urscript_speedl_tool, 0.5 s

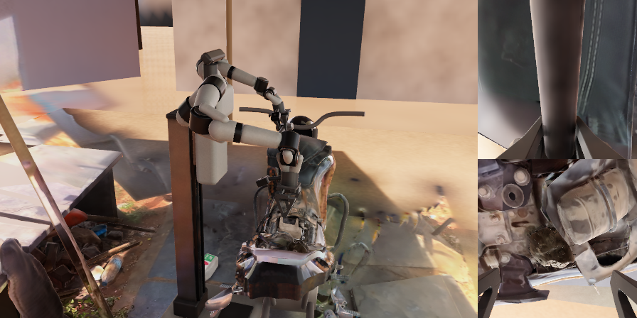R 162 653 1285, -5 99 -16, 29 17 94, 89. L 220 587 2041, 23 97 -3, -93 22 29, 23. Base. Camera 1674, 0 34 94, 100 0 0

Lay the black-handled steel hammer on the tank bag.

speedl(in_tool([0.000, 0.000, 0.000, 0.00, 0.00, 0.00]), a=5) # right
rq_move(0) # right
speedl(in_tool([-0.112, 0.019, 0.021, 0.01, -0.02, -0.01]), a=5) # left
rq_move(227) # left
set_base([0.000, 0.000, 0.000])
